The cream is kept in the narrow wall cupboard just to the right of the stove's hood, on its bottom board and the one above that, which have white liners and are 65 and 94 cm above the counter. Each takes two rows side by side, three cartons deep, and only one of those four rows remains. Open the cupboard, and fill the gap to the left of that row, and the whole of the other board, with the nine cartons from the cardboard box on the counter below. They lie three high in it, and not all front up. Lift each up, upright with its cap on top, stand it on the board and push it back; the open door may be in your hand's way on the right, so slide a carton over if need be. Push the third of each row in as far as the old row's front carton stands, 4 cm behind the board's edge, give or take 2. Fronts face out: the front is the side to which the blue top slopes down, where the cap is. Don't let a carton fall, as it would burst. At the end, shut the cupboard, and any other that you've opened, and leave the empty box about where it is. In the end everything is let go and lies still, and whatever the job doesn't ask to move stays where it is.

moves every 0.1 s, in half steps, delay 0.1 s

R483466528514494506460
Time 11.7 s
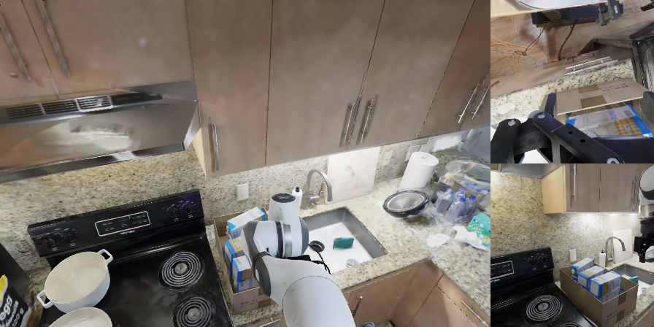C535 R529718389503599489400503493086e530626278

R468434555528488511460
R451404576542484515460
R442388581547480520466
R440384577550480521476
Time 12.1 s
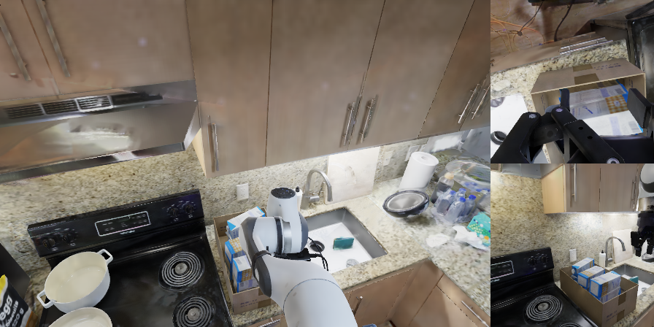C535 R524708399499600505401500488052e532628276

R441386572550478521486
R442390568550478521500
R444392566550478521500
R443392564550478521500
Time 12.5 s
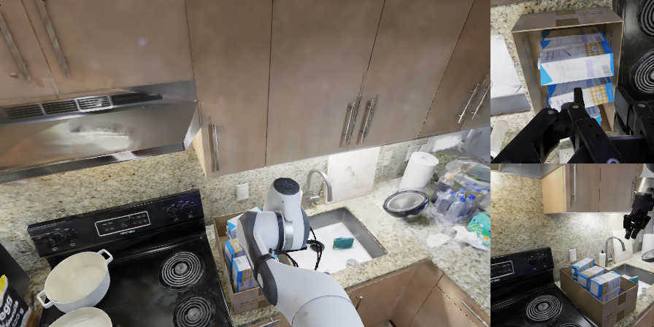C535 R515691410489595530402495478038e537631272

R444390561548478522500
R444388559548476522500
R443386557547476520500
R445386555549478520500
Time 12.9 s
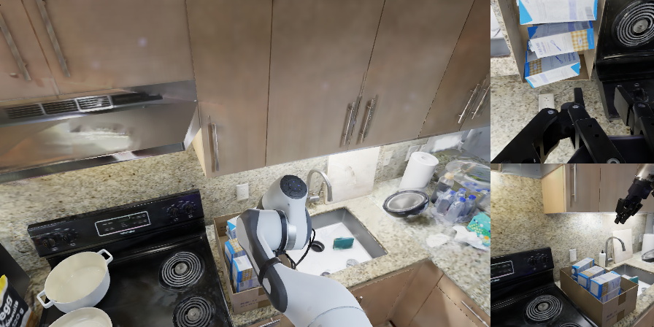C535 R507675420476583551406493468038e542633270

R445386555549478520500
R444384551549478520500
R446382550547478520500
R445380549547478518500
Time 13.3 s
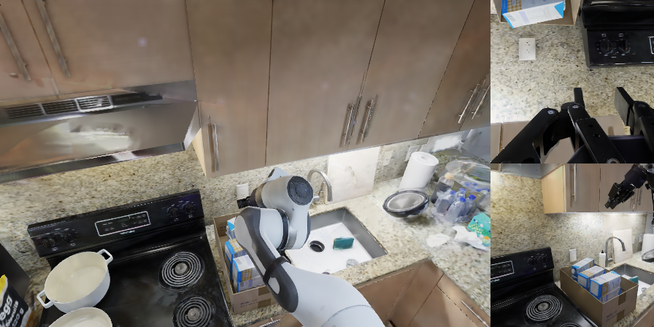C535 R499657429464564567410494458038e549634272

R445380549549480518500
R443380549548480516500
R442380552548482516500
R459418540532486510500
